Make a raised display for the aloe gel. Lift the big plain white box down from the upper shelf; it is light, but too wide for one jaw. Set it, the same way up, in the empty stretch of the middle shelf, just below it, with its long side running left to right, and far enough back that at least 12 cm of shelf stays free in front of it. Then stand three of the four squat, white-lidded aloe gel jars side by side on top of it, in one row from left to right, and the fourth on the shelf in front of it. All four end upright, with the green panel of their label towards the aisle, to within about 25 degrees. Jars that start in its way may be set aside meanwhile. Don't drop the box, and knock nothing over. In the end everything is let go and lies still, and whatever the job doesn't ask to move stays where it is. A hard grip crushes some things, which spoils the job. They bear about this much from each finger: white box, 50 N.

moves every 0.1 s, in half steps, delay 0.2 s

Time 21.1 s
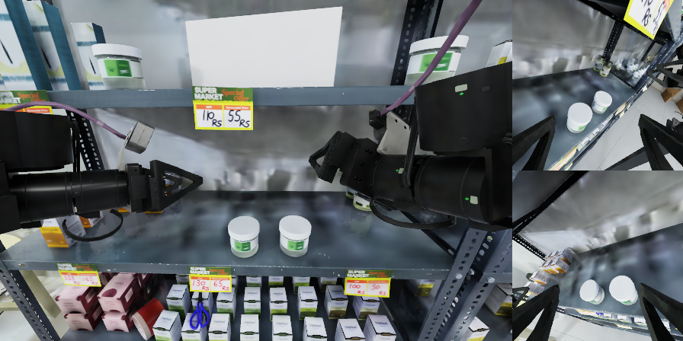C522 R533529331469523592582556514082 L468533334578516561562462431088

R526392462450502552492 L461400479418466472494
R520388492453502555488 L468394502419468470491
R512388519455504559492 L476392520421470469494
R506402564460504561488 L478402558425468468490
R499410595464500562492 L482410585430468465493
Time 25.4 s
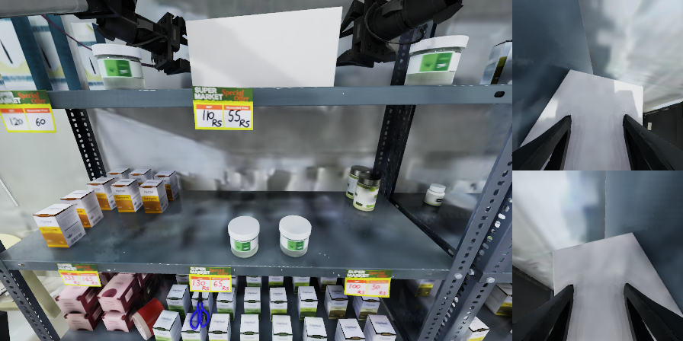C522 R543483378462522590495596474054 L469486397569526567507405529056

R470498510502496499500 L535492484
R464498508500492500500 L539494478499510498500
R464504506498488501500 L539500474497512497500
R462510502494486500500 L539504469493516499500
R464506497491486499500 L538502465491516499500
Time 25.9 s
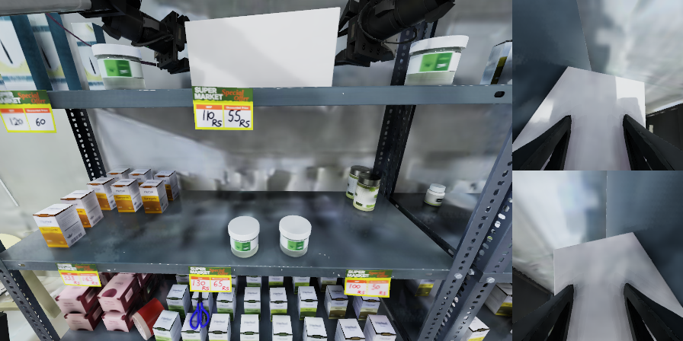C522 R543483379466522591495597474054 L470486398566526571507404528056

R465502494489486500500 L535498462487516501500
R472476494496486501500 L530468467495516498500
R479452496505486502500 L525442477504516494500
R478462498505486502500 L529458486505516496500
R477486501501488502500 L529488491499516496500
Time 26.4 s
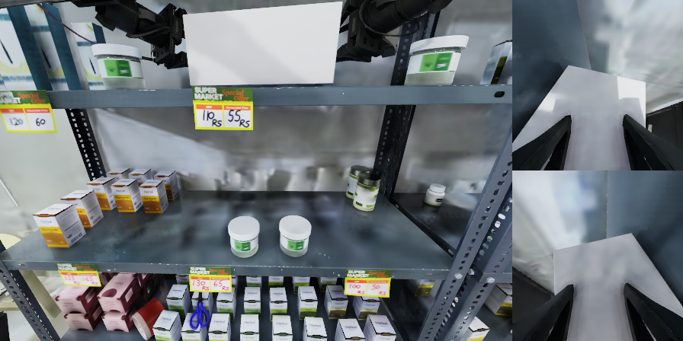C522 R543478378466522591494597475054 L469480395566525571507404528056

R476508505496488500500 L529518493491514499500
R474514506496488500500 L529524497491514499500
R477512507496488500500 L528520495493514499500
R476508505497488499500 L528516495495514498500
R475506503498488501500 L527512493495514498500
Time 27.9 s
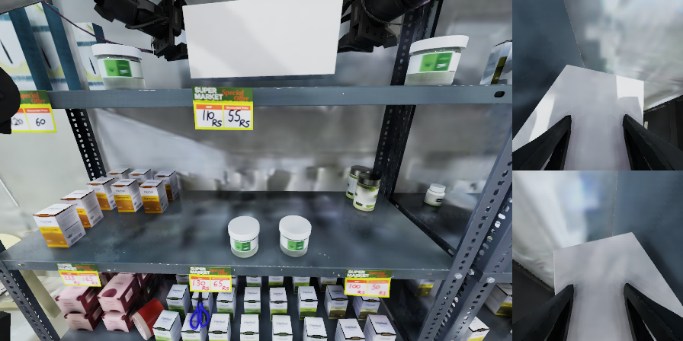C522 R543477379465523591495596474054 L470479396567526569507404528056

R476494473499486503500 L522488463499506498500
R476490449494480502500 L522480442497502497500
R477476416494476502500 L523464407
R481458389499474503500 L525442374501500497500
R483446360501472504500 L524428340505502496500
R480448348504470505500 L520430324506502493500
R474466344501468504500 L515452322504502494500
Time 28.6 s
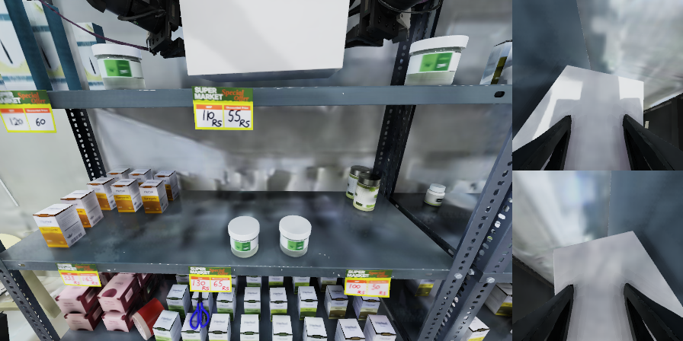C522 R545473368461525589496596472054 L471476384566528570507405531056

R470484350500468504500 L512472330501502493500
R467510358496468506500 L505500341498502494500
R465526363492468507500 L501518351494500496500
R463538369492470507500 L493528363495498493500
R463538370494472507500 L487530371499496492500
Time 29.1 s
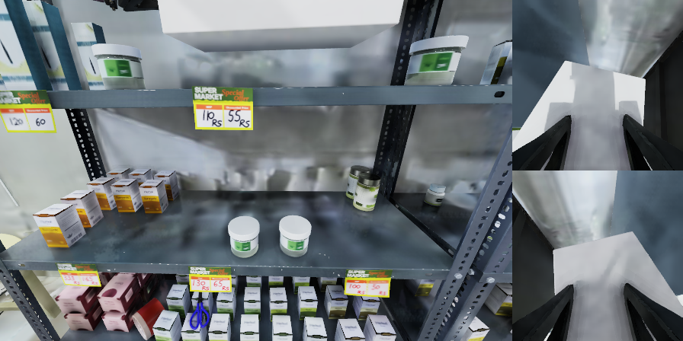C522 R546466339454520586498597477054 L471467348568522570504404526056

R459544376499468509500 L486540385499496487500
R460544383506470510500 L488544395502498484500
R460576410504470511500 L496574426501498482500
R460596432507468512500 L505594453501498482500
R468618463506474510500 L515614483501498482500
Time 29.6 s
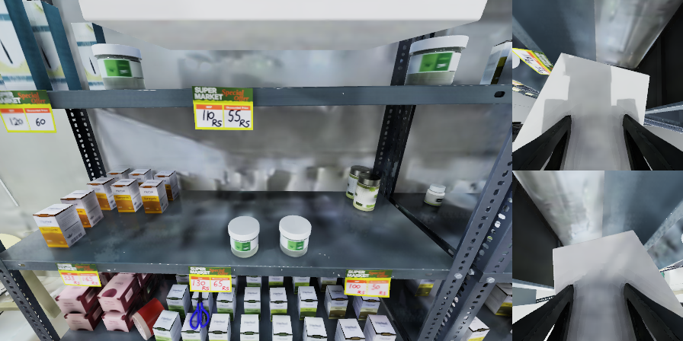C522 R541475313441516579499598480054 L466476315574517565502403524056

R471624481508478510500 L522620502502498484500
R471624486508478510500 L525624509505498485500
R471622486510478509500 L529622503507502484500
R471616488514476509500 L536616503509508484500
R468610491518474508500 L538612504511510485500
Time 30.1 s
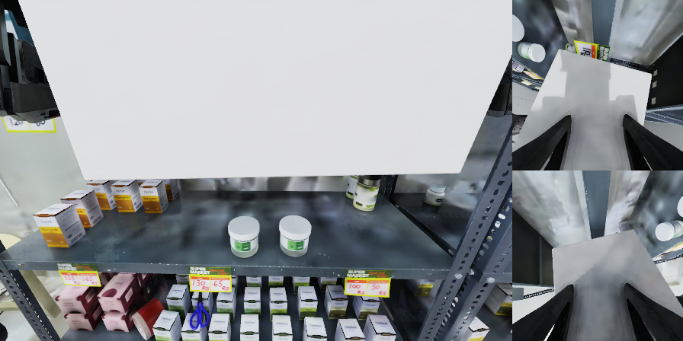C522 R541507311439518577500597477054 L466507309576518563501404527056

R465594510525474507500 L541598522516510485500
R462578524529472508500 L544584534519512484500
R461550554533474508500 L544556566524510484500
R465528579535476507500 L545532585530510484500
R468506603533482506500 L539506609529510486500
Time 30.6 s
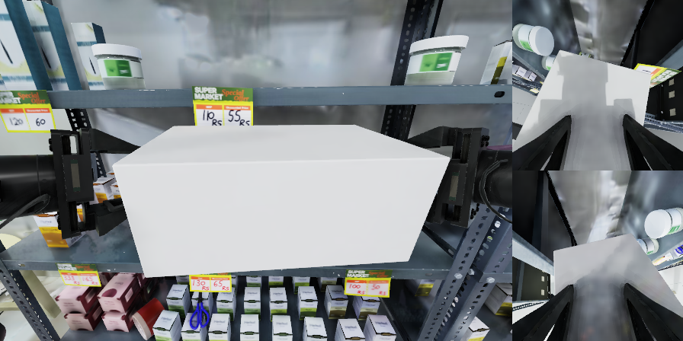C522 R543536320445519581500597477054 L468537318571519568501403526056

R471494617529486508500 L536490623530510488500
R470486618526486507500 L530482630529510491500
R470484620525488507500 L528478629529510493500
R469474622524490506500 L524470630530510494500
R470462628526490505500 L523460637531510496500
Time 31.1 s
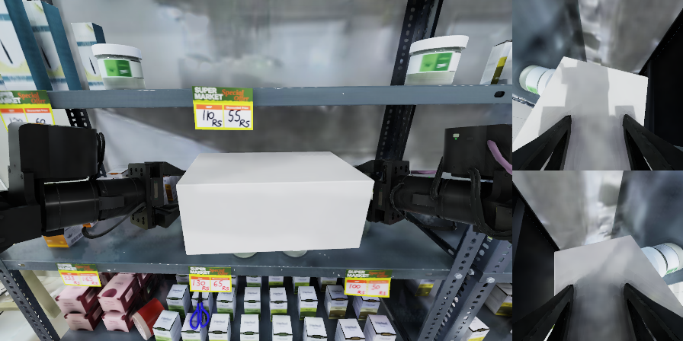C522 R544554348450527582500595469054 L468555347562528573502406534056

R472450634526494505500 L523448644533510496500
R475456637522496502500 L523454644527510498500
R479464636522500502500 L522462642527508498500
R483470636522504502500 L524468641525506499500
R484504616522508502500 L524502624525504499500
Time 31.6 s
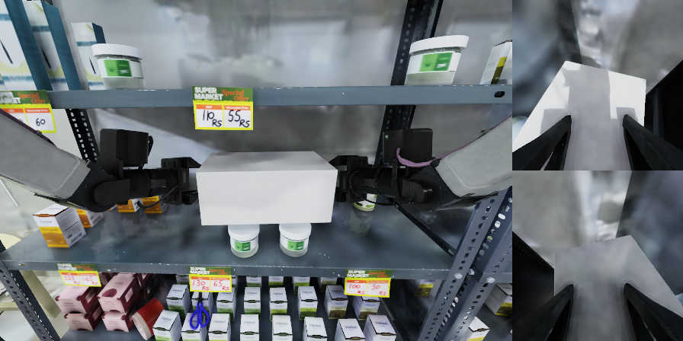C522 R543557377452525584500596471054 L467558379557527577502405532056

R483532597520510503500 L522530608525502499500
R481564555516506502500 L519562564519504499500
R476580527510502504500 L516576535514506499500
R474550504510496504500 L513548512512506497500
R473522498508494503500 L510522504512506497500
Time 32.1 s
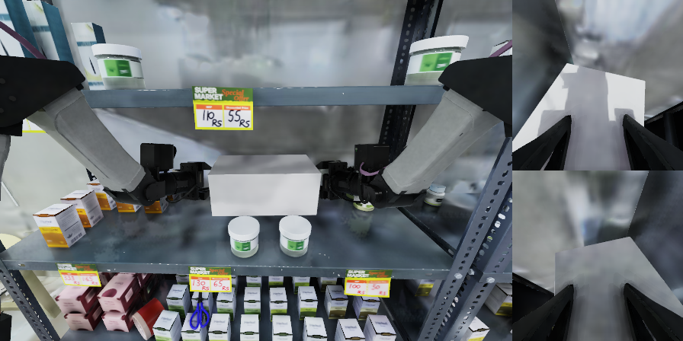C522 R544573395458524587500596473054 L468574398555527579502405530056

R475500493508494503500 L507500501510506498500
R477502492503494503500 L506502498506506500500
R478506489 L506504498504504500500
R477502490 L506502498
R477500490 L507498497
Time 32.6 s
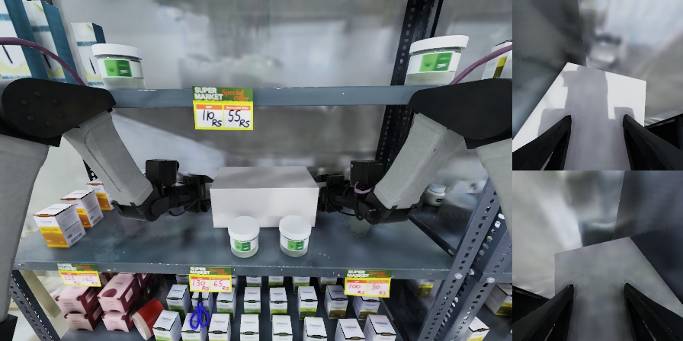C522 R544579395458524588500596473054 L468580399556526578502405530056

R478500489 L506498498
R478500489 L506498498
R477500490 L506498498
R478500489 L505498496
R478500489 L505498496
R478500489 L505498496
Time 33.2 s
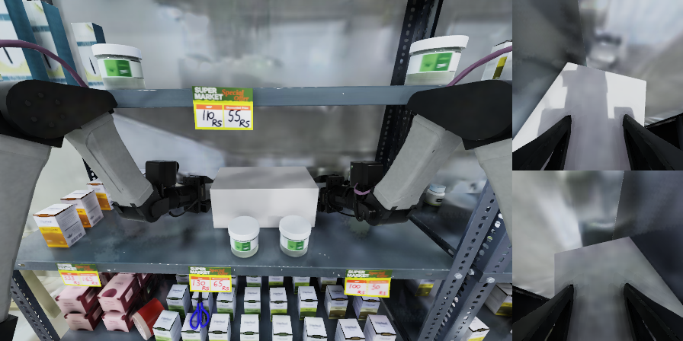C522 R544579396458523588499597474054 L468580399557526578502405530055

R478500489 L505498496
R478500489 L505498496
R478500489 L505498496
R478500489 L505498496
R506506500499514496500 L477506512501482508500
R535512512497534493500 L447512528501462514500
R547510516498540490500 L435512532501456514500
R562510516498542490500 L429510533502454516500
R568506514499536492500 L429506528503462512500
R574504512500532494500 L426504525503466512500
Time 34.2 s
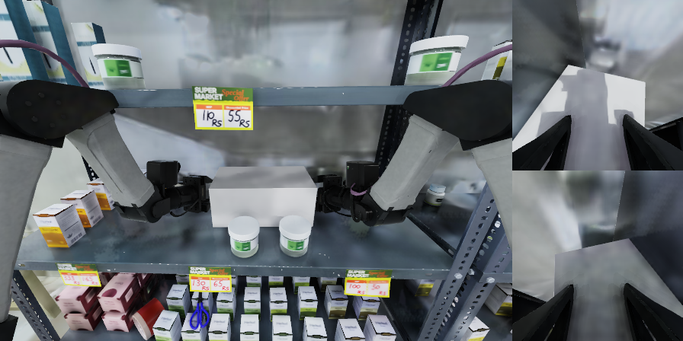C522 R543579396463524590500597474054 L467581400551526582503404529055

R576508480497530486500 L419508496500468515500
R581514450493532481500 L411514467496466523500
R592496401489532461500 L400496417495466541500
R602456377493534445500 L392458392501466558500
R601420365502532428500 L390422380511468571500
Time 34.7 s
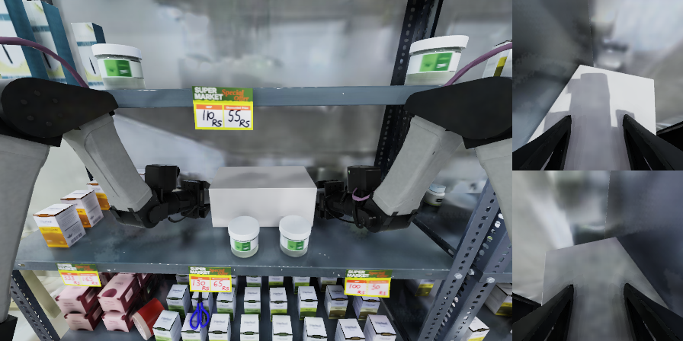C522 R545584387466531589504595468054 L464585392548533581509406533055

R600412363504530419500 L391414378515472580500
R601430359502530413504 L386432376515472587500
R605452353496532409500 L378450372511472592500
R607460352496532403511 L378460372513472596512
R607464354496530398509 L378462372512472601512
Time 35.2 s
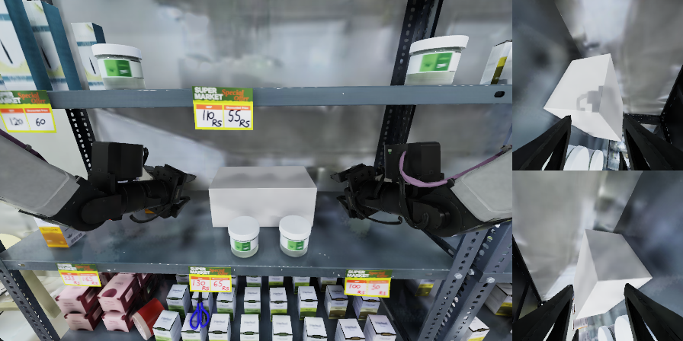C522 R551558360478528594538591482057 L456559366538529588540409513055

R608458362497528396514 L381454380514474604516
R607458369494528393509 L380450389513476607509
R606432389494526393513 L385426410511476608514
R605398406494526393509 L389392428513478607509
R610372437493534395512 L397372453510478606511
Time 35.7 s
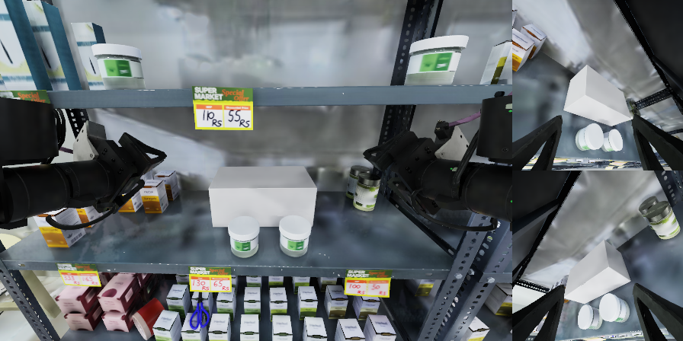C522 R558534334487517598577564499078 L446535342532519593576436487080

R606362458491538396507 L402362470509476604506
R603366500485546403500 L417362507506474597500
R601374533478552408500 L431370538504472591500
R587402545481552432500 L437402553501468568500
R578424540491548456500 L438424550503464544500
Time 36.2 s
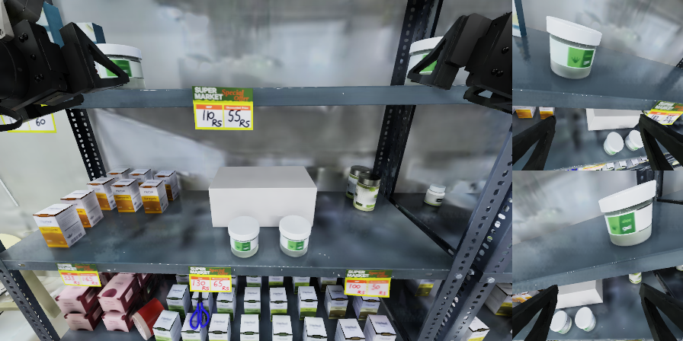C522 R566497329500514599598519497088 L440496338526516595596482477090

R571468510494540474500 L435466526502466527500
R571486489498536484500 L435486504502468516500
R569498479497534488500 L434502496501468513500
R567500480498534490500 L436502496499468509500
R565500480499532492500 L436502496499468509500
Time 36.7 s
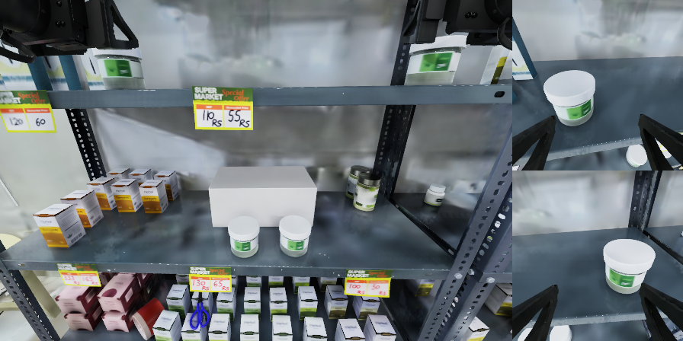C522 R568487336509516598600503490088 L441487346521518596598498479090

R565498480500532494500 L436502496500470506500
R557498481501530493500 L440500496500470506500
R542498487500524496500 L451498496501474504500
R531498492501518497500 L468500500501480504500
R521502498499512498500 L477500503501486502500
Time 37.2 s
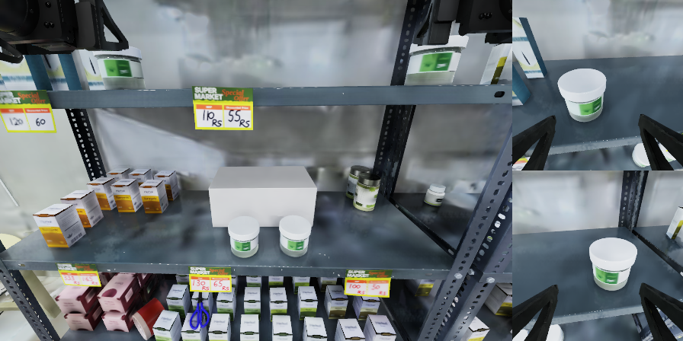C522 R574487334518516597598500482089 L435486344514518597599500486090

R513500499499508498500 L487502505499490503500
R504500500 L493502505
L497502503
hold
R496500501
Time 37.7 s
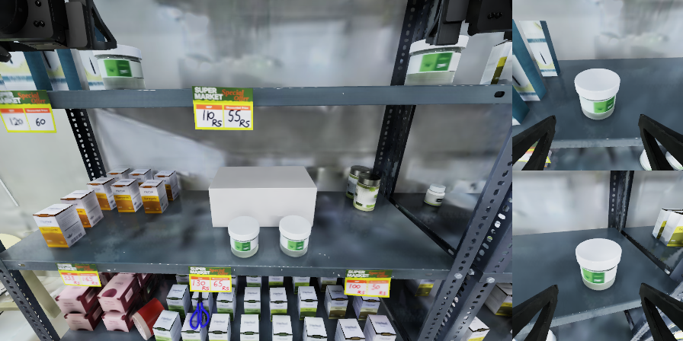C522 R577487333525516596597499475089 L432486344507518598600502493090

R496500501 L504498499
R496500501
R496500501
R496502501
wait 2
R490492534508490503500 L513488532509506496500
R484482569517480504500 L523478564517512493500
R496494598514484503500 L523490596515510494500
R504512613509488501500 L524510613509508496500
R507522598504492499500 L519524600504506499500
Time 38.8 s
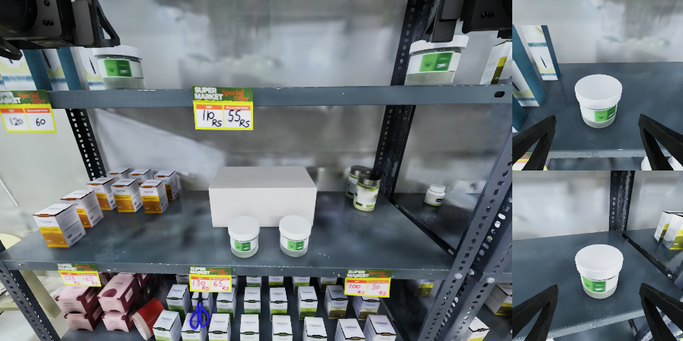C522 R579485340523513596597501476089 L432484351506514599600500493090

R511522577502496499500 L512524579503504501500
R510518548502498499500 L507520549501504502500
R512508523502500499500 L500508526503502501500
R510508509501502497500 L499508513
R509512505 L499510509500502500500
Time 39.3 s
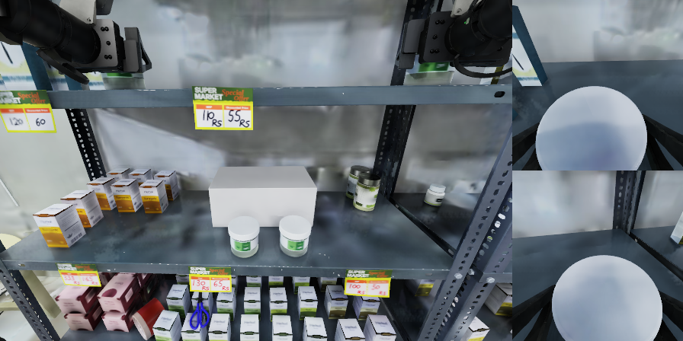C522 R581491355523516596597500477089 L434491366507519598600502493090

R506510504499502498460 L500510506500502500460
R505510502499502498460 L500510506498502501460
R503512503497500499460 L500516504496502501460
R503516501495500498460 L499520503494500502460
R499484492499500498460 L499488496498500501460
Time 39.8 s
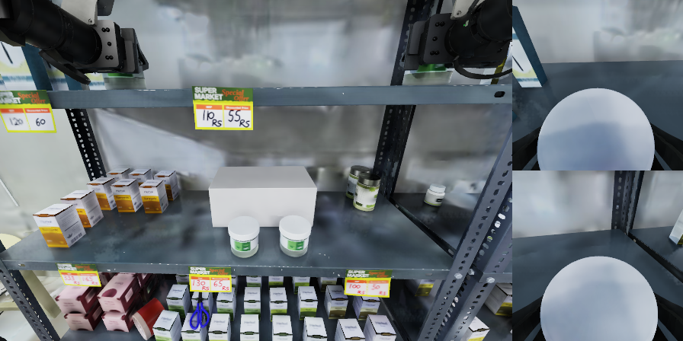C522 R582492355524517596597499476075 L434491367507519598600502493075

R496450484504498499490 L497454488503500501490
R479440431508490499490 L506442435508508499490
R459430381516482498490 L513432383516514498490
R442442340529472501490 L521440337529524491490
R444454322539468506490 L520448320537530485490
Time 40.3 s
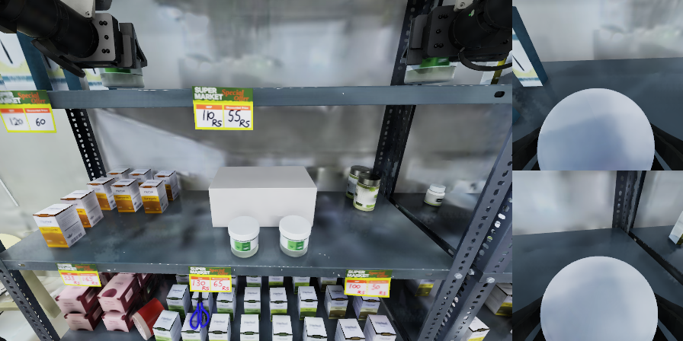C522 R578489350519520596598498481075 L436489361509522597599503490075

R449516361536468509490 L522512356536530483490
R448568409530468510490 L530564402528530484490
R445606470526476511490 L542604460524522484490
R442610501527480513490 L551608493523520482490
R440582528534486521490 L555584519531514475490
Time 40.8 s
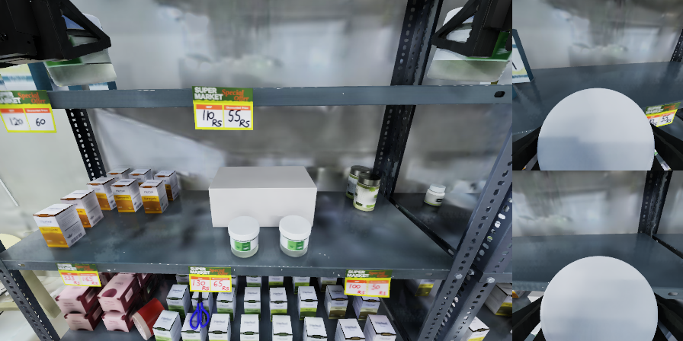C522 R563499322489504599599502511075 L443497332535505594594499465075

R437554542541488527490 L557558535538510470490
R434530565543488528490 L561534555541508468490
R432520579543488528490 L562522568541508468490
R433510598537488522490 L561508588536506473490
R438502609536490520490 L555500599535506475490
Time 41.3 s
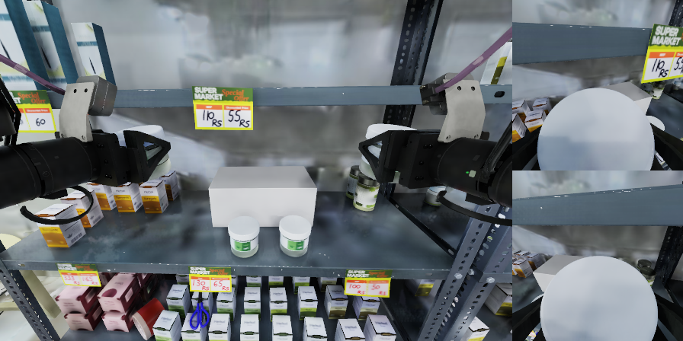C522 R549531334481503598598501519075 L456529341540505591592500460075

R441482627535488516490 L556482620532506478490
R442468641534488514490 L559472631531508481490
R445440658535488516490 L565446646532508483490
R439412671539488517490 L573416656536508481490
R444410667536488516490 L572408654536508481490
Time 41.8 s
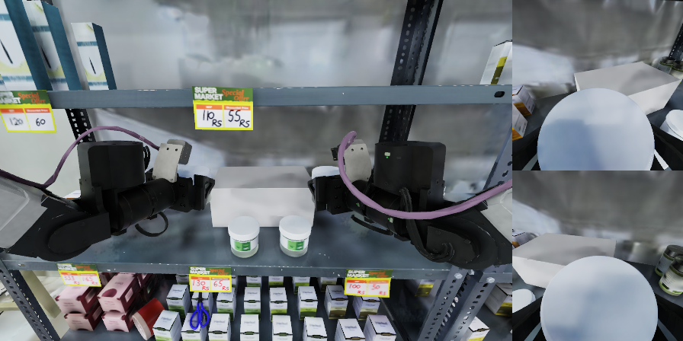C522 R538554361479515597598497522075 L467554367538517591592502461075

R452430659530490510490 L566428648529508486490
R473456616517496506490 L543458608519504493490
R491474581510502503490 L525478574509502496490
R501476536507502501490 L509478533507502497490
R503474518510500503490 L502472516509502496490
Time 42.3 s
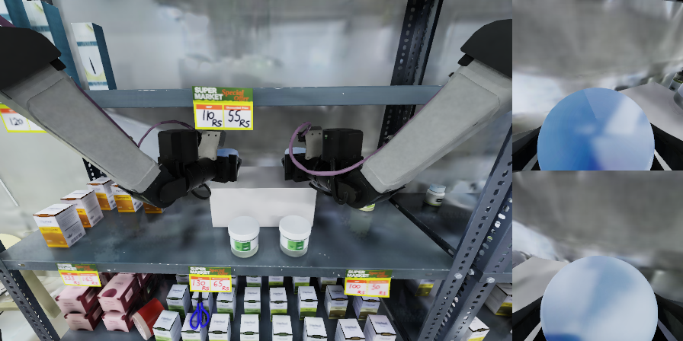C522 R530551391476508597597499524075 L480551395540510591592501460075

R504468511512500504490 L497468510511502496490
R504464509512500504490 L497464508513502495490
R504462509514500503490 L499464507513502495490
R504458509515500505490 L499462507513502495490
R503460507515500505490 L499464507512502493490
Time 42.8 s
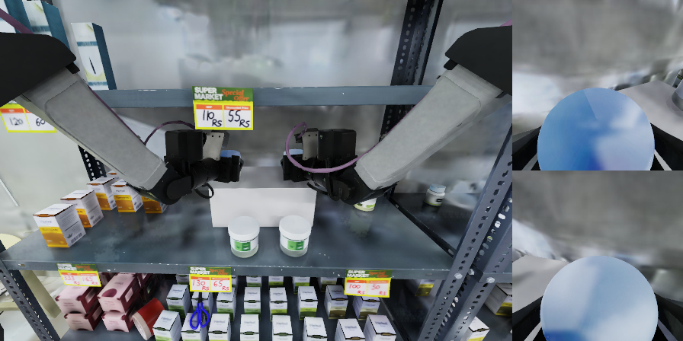C522 R530553392476510597597499524075 L480552396540512591591502460075

R500466506513500506490 L500466506512502493490
R499474503510500503490 L501472504510500494490
R498484501 L503482501507500497490
R499494498 L502492499
hold
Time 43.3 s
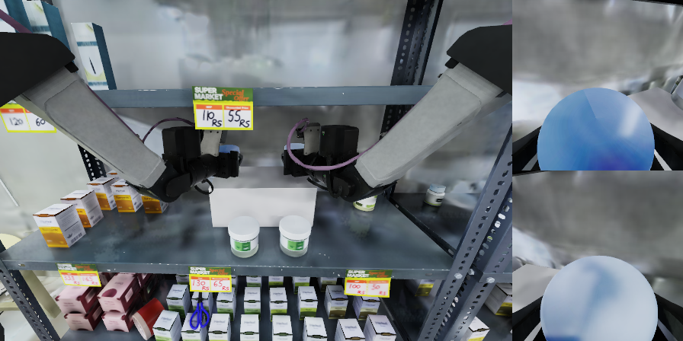C522 R530548394476504597597499524075 L480547397541506591591502459075

L501504497
L501506497
L501506497
L501506497
L501506497
L499506498
L500506500
L500506500
L499506498
R501530497487500499490 L499532496485500506490
R502556495473500496490 L498560494473500509490
R501564493470500495490 L498566494470500512490
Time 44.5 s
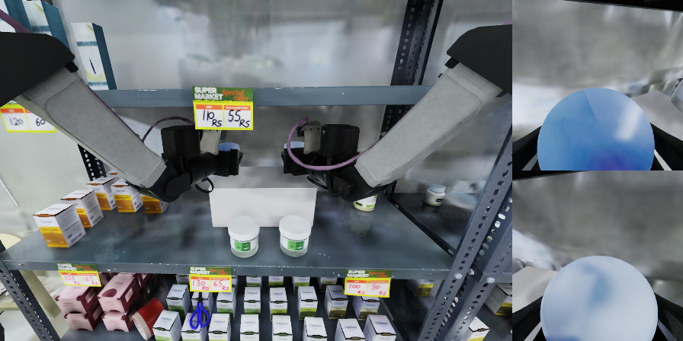C522 R530548394476503597597499524075 L480547397541505591591502459075

R501562493472500494490 L498560494472500511490
R500538496481500497490 L499538496481500506490
R499522498487500501490 L500518500488500503490
R498514501492500501490 L500512500492500501490
R498512501492500501490 L500510500492500501490
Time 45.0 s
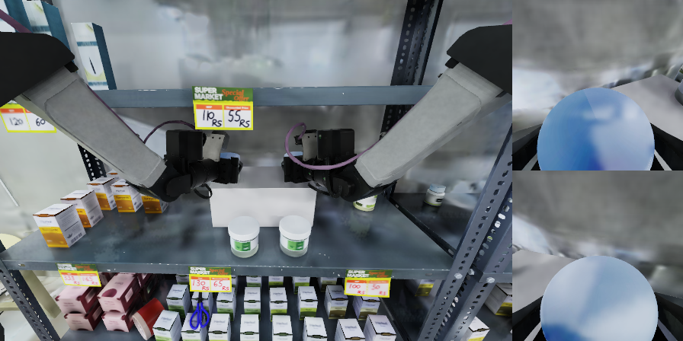C522 R531555393477515596597497524075 L480554396540517590591503459075

R501508502494502502515 L500508500494500500516
R503504503497502503515 L498504501496498500516
R516502476498508505514 L486504475496498500515
R529502449496512506500 L474508450494496500500
R547526397488522507500 L450526402486498503500
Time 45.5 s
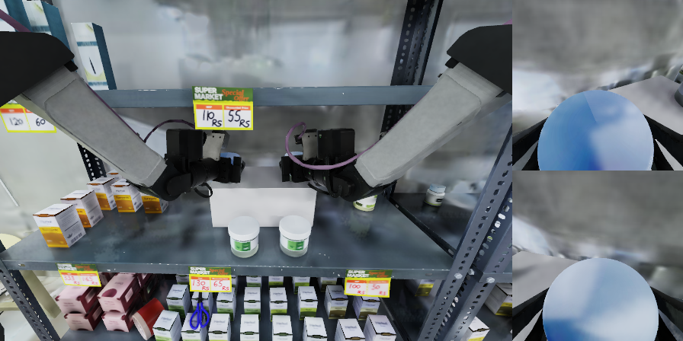C522 R531554393477513596597498524088 L480553397540515590591503459090

R555544364481530507500 L436540366479498506500
R539574344474546506500 L427546344472500511500
R524596344470558506500 L423550339467502513500
R500612349472562505500 L415554342465500514500
R499626352472566500500 L410564344462500517500
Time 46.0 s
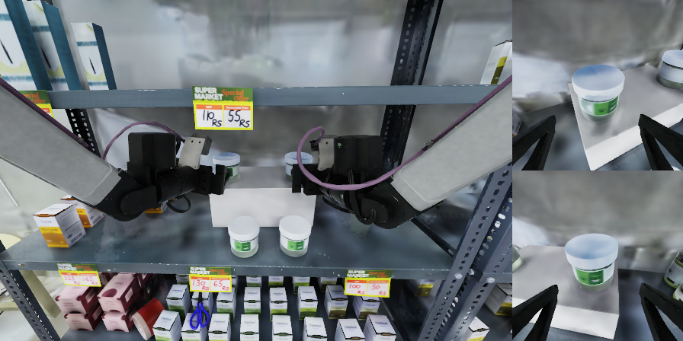C522 R534556368490515598599504509088 L468551373541519589591503458090

R500628360481560495500 L414568356465500514500
R501628368488552487500 L421570366468500513500
R499618399489532478500 L438558398480498508500
R493594429490516476500 L451546427486498503500
R507556465493510481500 L471556460483498505500
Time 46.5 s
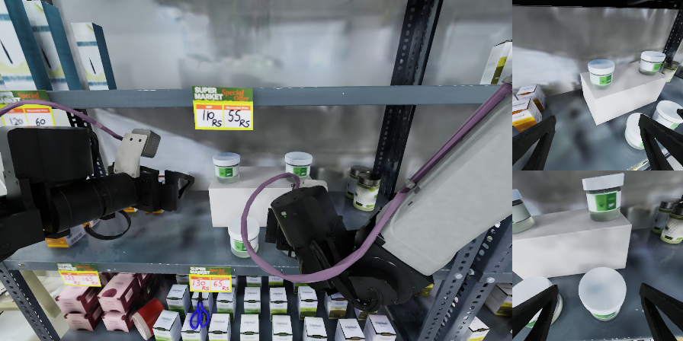C522 R521576341509526596599506489088 L453543347541513590591502458090

R520536481495510483500 L484574481476498510500
R529528486495508483500 L493580492472500511500
R528526489494508481500 L495574493474500510500
R525528488494506481500 L495568493478500509500
R523526488494506481500 L495564493478500509500
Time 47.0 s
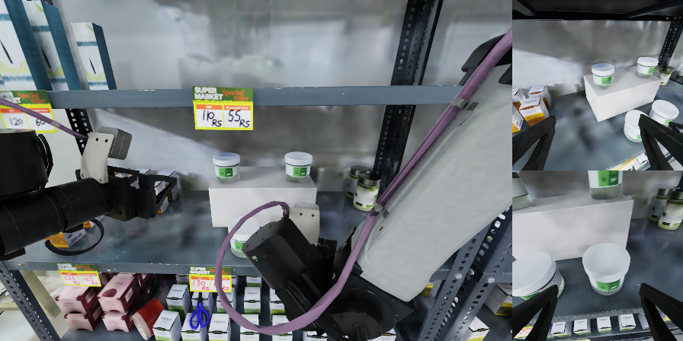C522 R519579338511527596599507487089 L450542343541511591591502459090

R522524489494504481500 L496556495481500507500
R519518493496502484500 L497538497486500503500
R513512495496502489500 L499522498492500501500
R509508496497500493500 L499510498
R506506498
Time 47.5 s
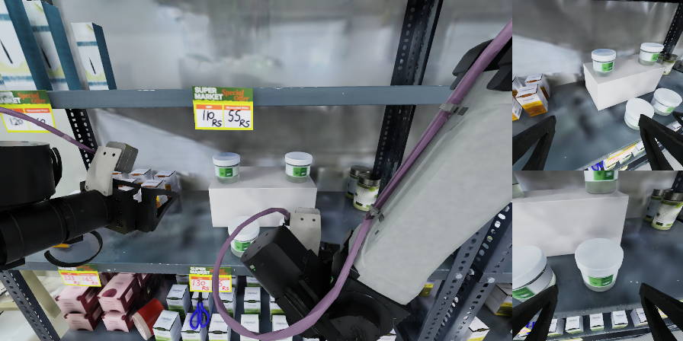C522 R522582337515527595599500485089 L449550342540521589591502459090

hold
L500496500
L500494500
L500496500
L500496500
L500496500
L500496500
L501496502
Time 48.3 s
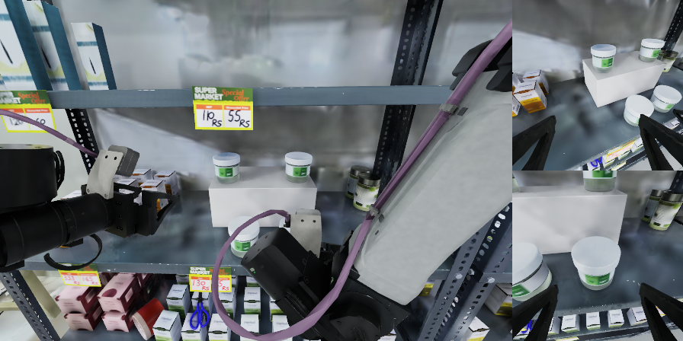C522 R523582336516528595599498485089 L450551342540522589591501458090

L501496502
L501496502
R482484535514494507500
R465468570529486514500
R479482592534488510500
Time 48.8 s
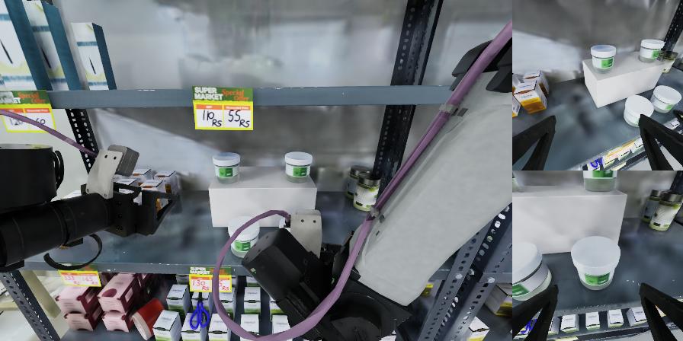C522 R522582337515527595599498486089 L450550342540521589591501458090

R491490603537490507500
R497494585529492503500
R496494571525494503500
R488484550519496510500
R488486535514498509500
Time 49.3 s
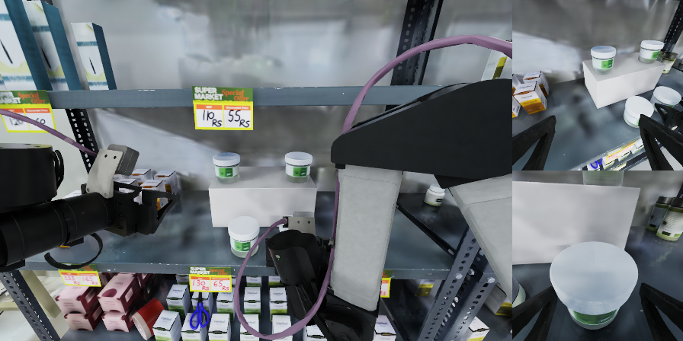C522 R526590353516515598599493485089 L450550342540521589591501458090

R492492518507500508500
R496496510502500506500
R495496509502500506460
R495496509502500506460
R497500508499500503460
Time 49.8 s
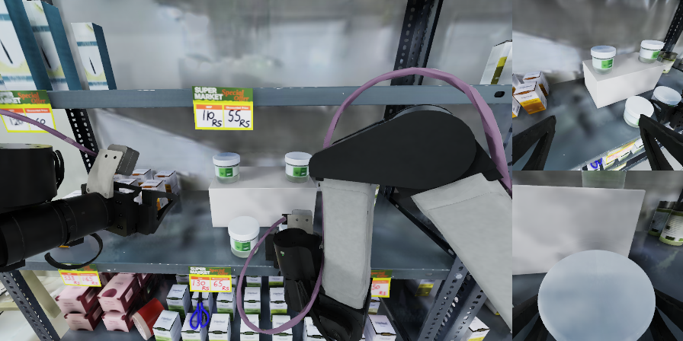C522 R525589356516511598599495485075 L450550342540521589591501458090

R495502509497498499460
R487470510499492498460
R478436511501488497490
R460378518507476497490
R441324524517468500490
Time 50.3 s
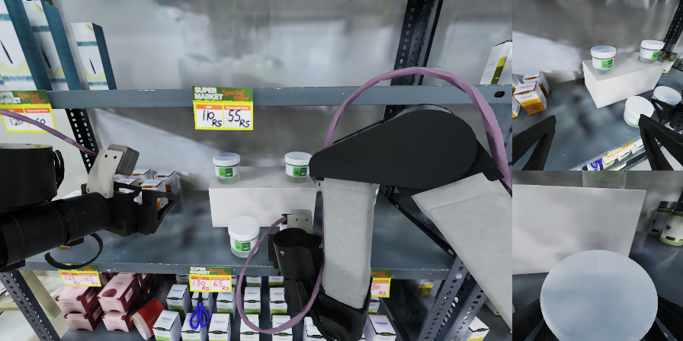C522 R525589356515513598599492486075 L450550342540521589591501458090

R414292539527462509490
R398290547532458511490
R395334587528462510490
R402372617523466510490
R444418652510492509490
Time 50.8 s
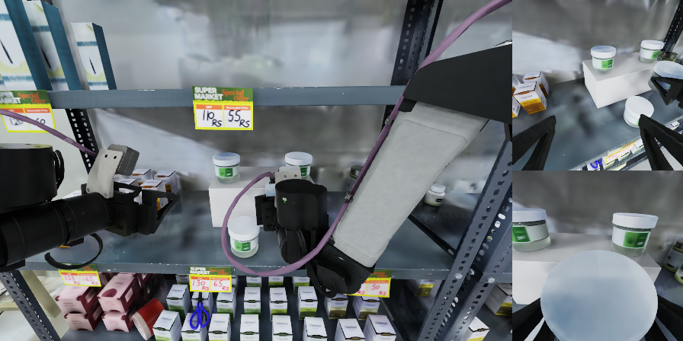C522 R512559363496502600600494504075 L450550342540521589591501458090

R476458667496514506490
R491478633489520504490
R495478595489518504490
R499474546494510507490
R493468520502504510490
